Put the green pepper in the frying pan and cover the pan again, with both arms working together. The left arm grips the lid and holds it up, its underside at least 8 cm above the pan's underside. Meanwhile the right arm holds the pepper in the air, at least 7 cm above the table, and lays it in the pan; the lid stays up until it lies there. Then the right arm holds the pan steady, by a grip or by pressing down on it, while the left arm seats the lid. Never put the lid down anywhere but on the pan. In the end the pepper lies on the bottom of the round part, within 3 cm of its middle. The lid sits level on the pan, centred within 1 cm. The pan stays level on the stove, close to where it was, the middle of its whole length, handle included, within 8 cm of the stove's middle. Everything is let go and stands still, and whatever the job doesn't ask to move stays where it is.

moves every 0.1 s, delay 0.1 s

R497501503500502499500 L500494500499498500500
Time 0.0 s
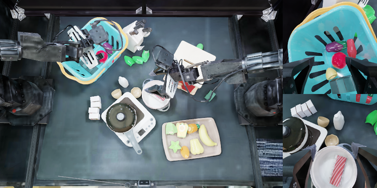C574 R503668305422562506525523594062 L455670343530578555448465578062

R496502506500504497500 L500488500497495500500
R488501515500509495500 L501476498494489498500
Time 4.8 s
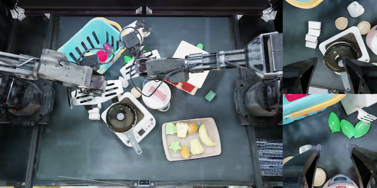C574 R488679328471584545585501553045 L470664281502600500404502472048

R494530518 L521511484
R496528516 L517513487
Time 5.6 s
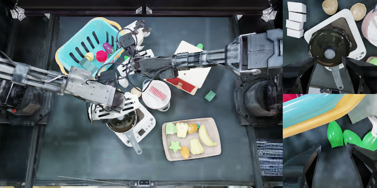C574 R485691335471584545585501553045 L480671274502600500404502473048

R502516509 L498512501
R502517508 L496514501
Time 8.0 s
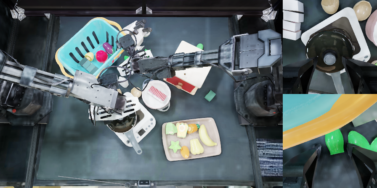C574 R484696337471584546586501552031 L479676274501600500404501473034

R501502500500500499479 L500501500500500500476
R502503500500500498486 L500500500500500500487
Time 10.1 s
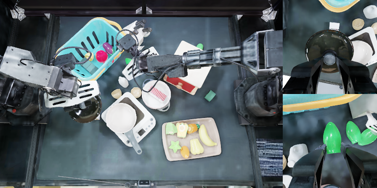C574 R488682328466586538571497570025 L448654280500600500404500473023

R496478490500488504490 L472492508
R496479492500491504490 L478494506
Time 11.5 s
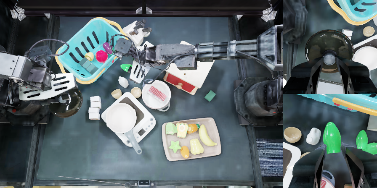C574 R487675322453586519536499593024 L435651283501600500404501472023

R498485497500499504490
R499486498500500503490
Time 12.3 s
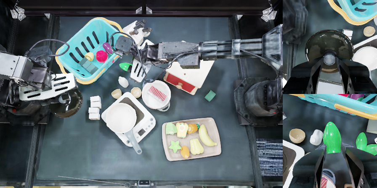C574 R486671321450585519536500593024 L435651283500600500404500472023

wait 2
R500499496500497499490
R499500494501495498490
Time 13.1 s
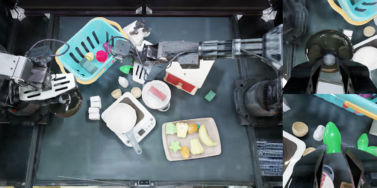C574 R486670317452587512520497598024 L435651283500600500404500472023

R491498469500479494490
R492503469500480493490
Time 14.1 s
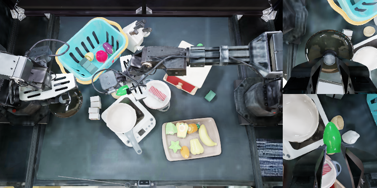C574 R483667296468594491457494590024 L435651283500600500404500472023

R494505469500479492490
R495506469500479492490
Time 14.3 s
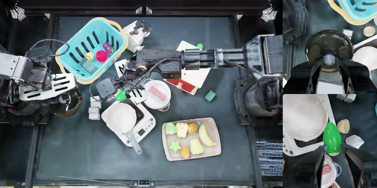C574 R482666291475596487443496582024 L435651283500600500404500472023

R495505469500480493490
R496508469501481492490
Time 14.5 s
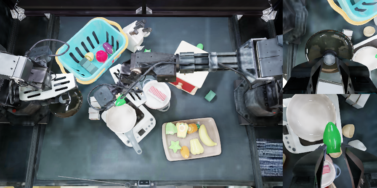C574 R482666287480597485433497574024 L435651283500600500404500472023

R495515469500485494490
R495523470500488495490
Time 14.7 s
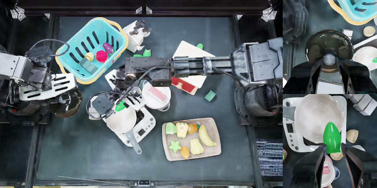C574 R481667283483597484428499570024 L435651283500600500404500472023

R496531475500493497490
R498535479499496498490
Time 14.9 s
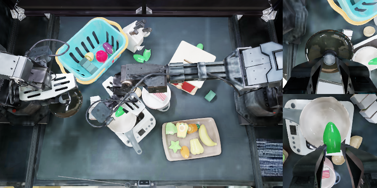C574 R480671280485598484425499566024 L435651283500600500404500472023

R499535486
R501533491499499497490
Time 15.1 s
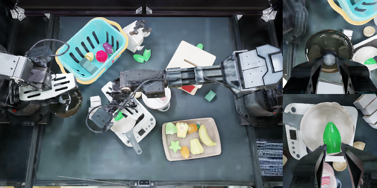C574 R480676278484597484425499566024 L435651283500600500404500472023

R502526493499499497490
R504521493500499497490
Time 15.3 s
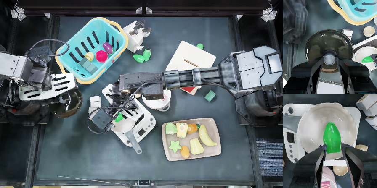C574 R479678278484597484425499566024 L435651283500600500404500472023

R503516493
R503514493500499497490
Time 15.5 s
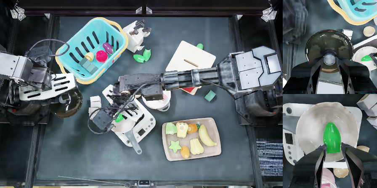C574 R479679278484597484425499566024 L435651283500600500404500472023

R504513492499499497514
R503511492499499497513
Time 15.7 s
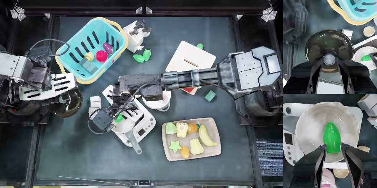C574 R479680278484597484425499566026 L435651283500600500404500472023

R503511494499499497509
R503511493499499497500
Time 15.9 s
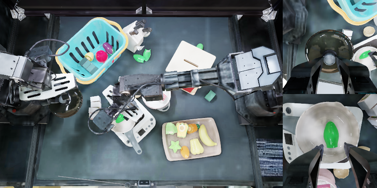C574 R480681278485598484425500566035 L435651283500600500404500472023

R502506494
R502503495
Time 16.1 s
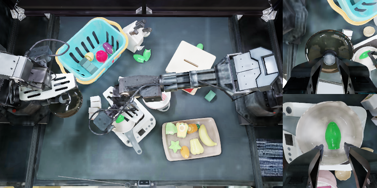C574 R480682277487598483424501565035 L435651283500600500404500472023

R500498497
R500492500
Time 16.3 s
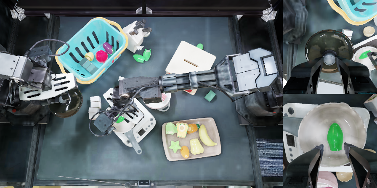C574 R481682276487598483424502565035 L435651283500600500404500472023

R499480500
R498468500
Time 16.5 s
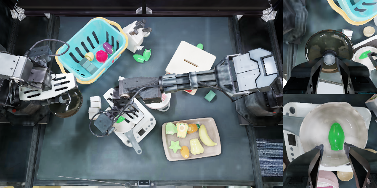C574 R481681276489598483424502565035 L435651283500600500404500472023

R499462497501496502500
R500459496501492504500
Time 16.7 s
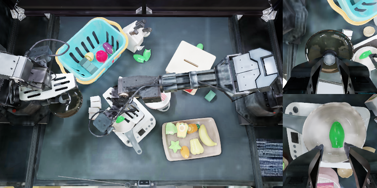C574 R482678276490598483423504564035 L435651283500600500404500472023

R503466489501486506500
R505473485501482507500
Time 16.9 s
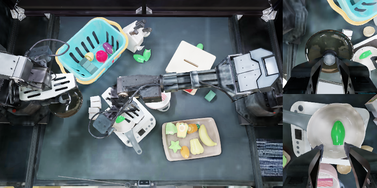C574 R482674274490598483418502558035 L435651283500600500404500472023

R507480481501479507500
R509486481501479505500
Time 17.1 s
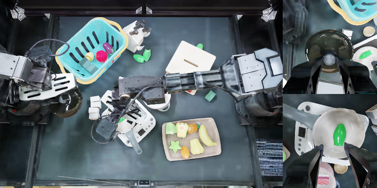C574 R484672270490598482410499543035 L435651283500600500404500472023

R509488481501479505500
R510488482501479506500
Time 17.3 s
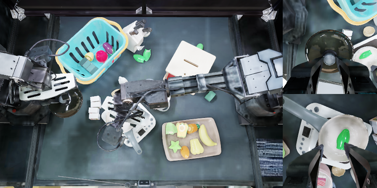C574 R485672268491598481406498534035 L435651283500600500404500472023

R510487482501478506500
R510487482501479506500
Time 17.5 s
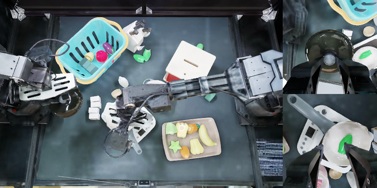C574 R487672265491598481402495520035 L435651283500600500404500472023

R509488482501479505505
R510489482501479505505
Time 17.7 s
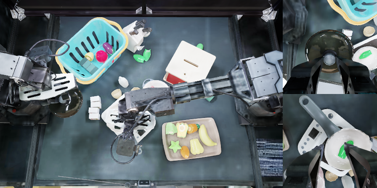C574 R489672262492598480400493506037 L435651283500600500404500472023

R510489481501479505500
R510489482501479505500
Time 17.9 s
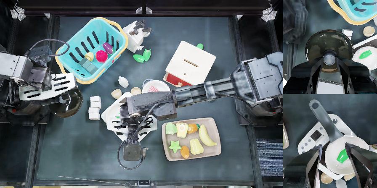C574 R490672259493598480401491492040 L435651283500600500404500472023

R511489482501479505500
R511489482501479505500
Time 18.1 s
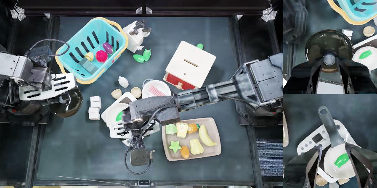C574 R492672255493598480403489479040 L435651283500600500404500472023

R510491481501479505500
R509493482501480505500
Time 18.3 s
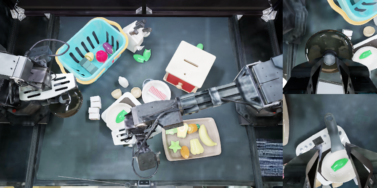C574 R494672252494598480407487466040 L435651283500600500404500472023

R506500485500486504500
R504505490500491503500
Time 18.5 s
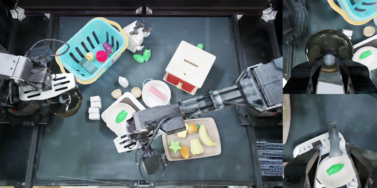C574 R495672249495598479411486456040 L435651283500600500404500472023

R502506494500495503500
R501508496
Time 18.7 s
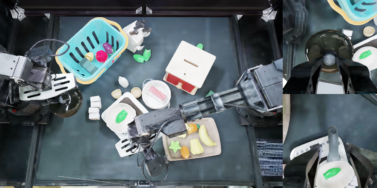C574 R496674248493598479414484452040 L435651283500600500404500472023

R500508498
R500508499
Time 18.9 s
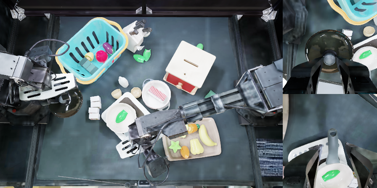C574 R495675247493597479414483452040 L435651283500600500404500472023

R501510499
R501512498
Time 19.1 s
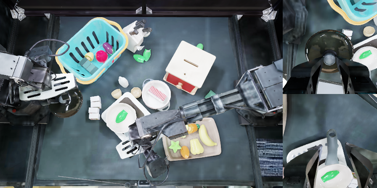C574 R495676247492597479414482452040 L435651283500600500404500472023

R501510499
R502510499
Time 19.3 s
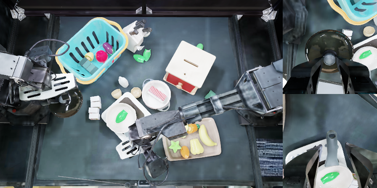C574 R495677247492597479414482452040 L435651283500600500404500472023

R502511500
R502509499
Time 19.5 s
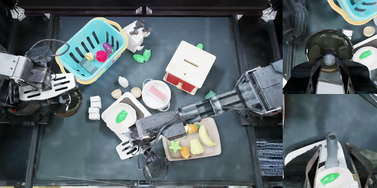C574 R495678247492597479414482452040 L435651283500600500404500472023

R503507500
R503505500
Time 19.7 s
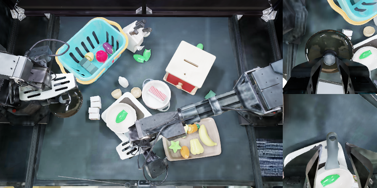C574 R495679246492597479414482452040 L435651283500600500404500472023

R502503499
R502503500
R502503500
R502503500
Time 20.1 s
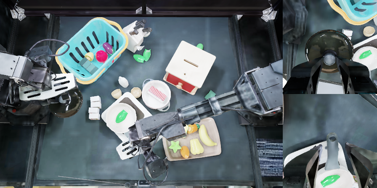C574 R495679246492597479414483452040 L435651283500600500404500472023

R501503500
hold
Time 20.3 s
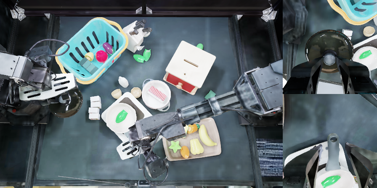C574 R495679246493597479414483452040 L435651283500600500404500472023

hold
hold
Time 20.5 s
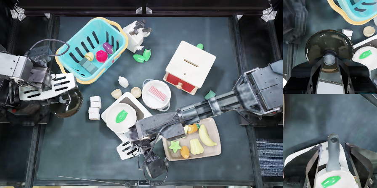C574 R495680246493597479414483452040 L435651283500600500404500472023

hold
L507503498
L515504496
R501500500500500499495 L527507493
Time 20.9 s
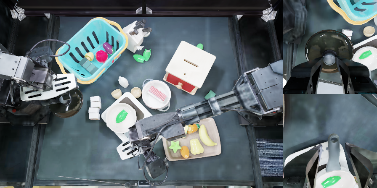C574 R495680246493597479414483452040 L437652283500600500404500472023

R500500500500500500495 L535508491
L537509490
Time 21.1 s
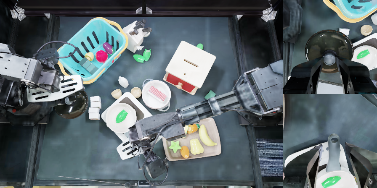C574 R495680246493598479414484452036 L445654282500600500404500472023

R499499500500500500493 L538509489
R500499500500500500493 L539509488
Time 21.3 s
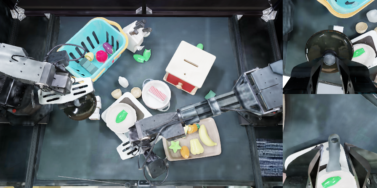C574 R495680246493598479414484452033 L450656281500600500404500472023

L540509487
L528505490
